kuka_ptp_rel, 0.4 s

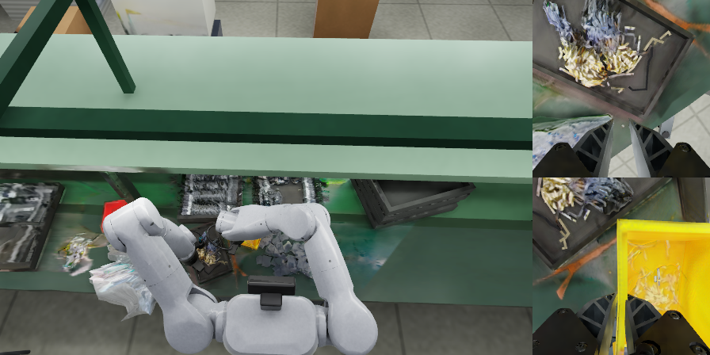R joints 13 -109 -44 -76 123 50 -8, 350 140 104, 11 -3 -99, 96 -24 11, 4. L joints 136 61 -77 -123 -109 11 -1, 247 317 104, 0 1 -100, -63 -78 0, 15. Camera -103 -2 1382, 52 3 -86, 4 -100 -1

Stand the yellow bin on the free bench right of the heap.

R: PTP_REL {A1 3.33, A2 0.68, A3 2.04, A4 -5.30, A5 4.98, A6 -0.42, A7 -4.52}
R: GRIP(0.0)
L: GRIP(16.1)
